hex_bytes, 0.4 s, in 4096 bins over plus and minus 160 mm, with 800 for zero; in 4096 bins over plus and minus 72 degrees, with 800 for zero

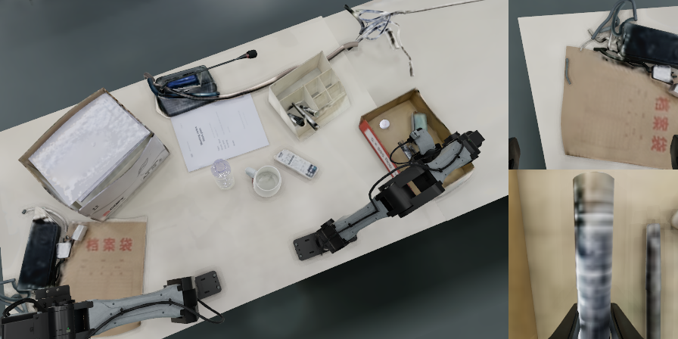R 522 1272 332, -20 96 17, 87 10 48, 19. L -466 979 -122, -52 85 -9, -17 0 99, 98. Camera 1331, 0 97 23, 100 0 0

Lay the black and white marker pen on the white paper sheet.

8417FF7577F1806801FFF80080080080080080000D
